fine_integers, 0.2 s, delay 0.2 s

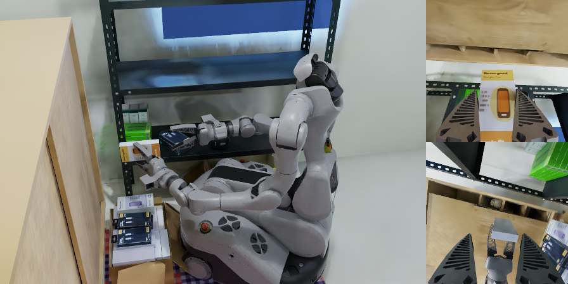R 543 11 610, 80 59 -3, 12 -22 -97, 119. L 661 123 572, 89 -45 6, -3 8 100, 93. Camera -219 1467 1710, 30 -77 -56, -93 -37 0
54337,1071,60962,-15837,5669,-9065,11864,66144,12320,57189,13132,8600,8376,9253

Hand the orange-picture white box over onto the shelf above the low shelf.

54941,1518,59973,-15680,5815,-8550,11943,66590,11398,58644,12479,8470,8315,6234
